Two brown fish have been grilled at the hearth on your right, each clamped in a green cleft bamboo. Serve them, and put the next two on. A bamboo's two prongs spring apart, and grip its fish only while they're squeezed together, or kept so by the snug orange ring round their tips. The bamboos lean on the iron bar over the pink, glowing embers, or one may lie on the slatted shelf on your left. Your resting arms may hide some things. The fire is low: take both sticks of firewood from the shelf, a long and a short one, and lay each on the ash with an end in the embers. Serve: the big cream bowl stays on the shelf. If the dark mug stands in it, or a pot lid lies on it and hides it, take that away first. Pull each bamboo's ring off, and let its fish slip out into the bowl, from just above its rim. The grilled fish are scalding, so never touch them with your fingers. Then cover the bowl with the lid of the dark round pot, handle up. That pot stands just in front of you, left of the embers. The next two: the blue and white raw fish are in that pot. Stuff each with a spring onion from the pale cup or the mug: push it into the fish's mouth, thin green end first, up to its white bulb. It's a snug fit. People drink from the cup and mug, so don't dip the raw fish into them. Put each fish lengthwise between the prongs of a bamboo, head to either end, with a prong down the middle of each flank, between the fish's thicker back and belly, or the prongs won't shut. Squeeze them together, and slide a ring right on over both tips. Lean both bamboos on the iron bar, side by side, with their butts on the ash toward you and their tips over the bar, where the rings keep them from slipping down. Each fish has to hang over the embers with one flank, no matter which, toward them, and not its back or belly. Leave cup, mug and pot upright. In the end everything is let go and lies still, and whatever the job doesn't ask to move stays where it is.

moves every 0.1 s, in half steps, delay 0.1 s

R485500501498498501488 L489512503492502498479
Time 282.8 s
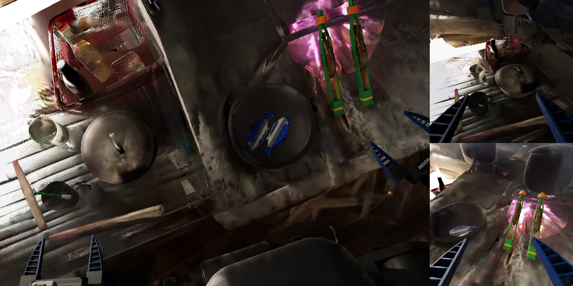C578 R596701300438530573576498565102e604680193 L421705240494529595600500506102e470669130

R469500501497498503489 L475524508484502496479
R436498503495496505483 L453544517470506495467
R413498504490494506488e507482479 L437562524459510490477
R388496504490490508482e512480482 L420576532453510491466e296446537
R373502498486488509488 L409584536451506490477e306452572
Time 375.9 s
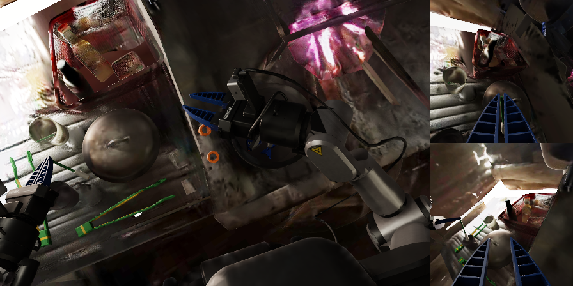C578 R485689311409527530539537584030e595689246 L409706285517541590588452506006e402648163

L619456562502540507496
L617458561502540507496
L616454563502540507496
L614454565502540509496
L614454563504540509496
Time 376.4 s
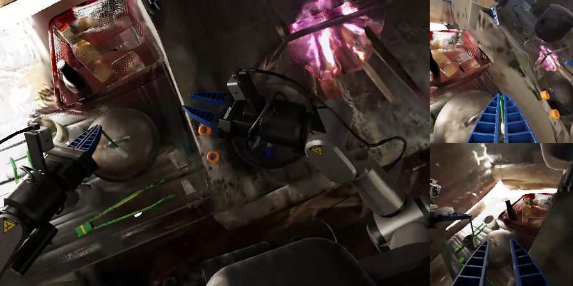C578 R485689311409527530539537584030e595689246 L439696301545542579586457474006e396641185

L616452563504540507496
L614454563502540507496
L603456558502534507496
L592460553503530505496
L565472536503522503496
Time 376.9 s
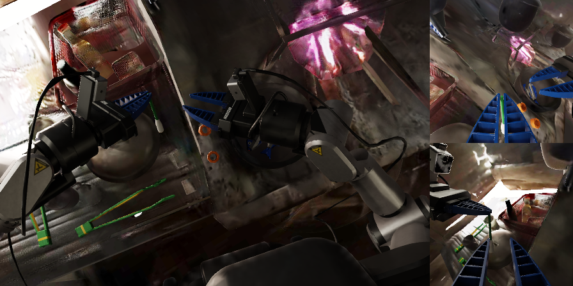C578 R485689311409527530539537584030e595689246 L467686315566545560575463445006e399642210

L543480525501514502496
L520492513500506500496
L507496504
hold
hold
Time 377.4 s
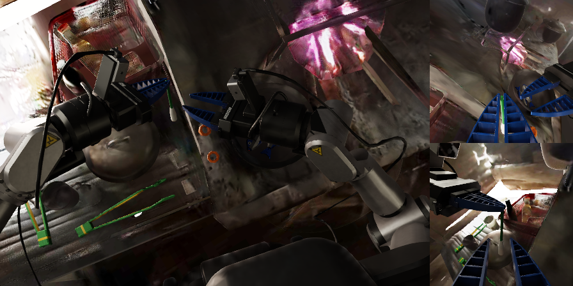C578 R485689311409527530539537584030e595689246 L475683320570545555570465438006e403643219

hold
R488504505
R475510510
R459514517500500502500
R448516518
R453514515
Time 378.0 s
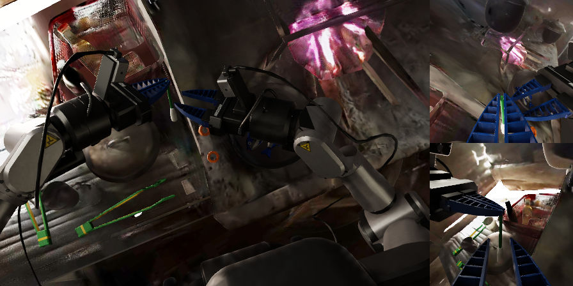C578 R479691313409527531539537584030e590690248 L475683320571545555570464439006e403643219

R462510511
R482504508500500500469
R493500502500500500469
R500500500500500500483
R500500500500500500495
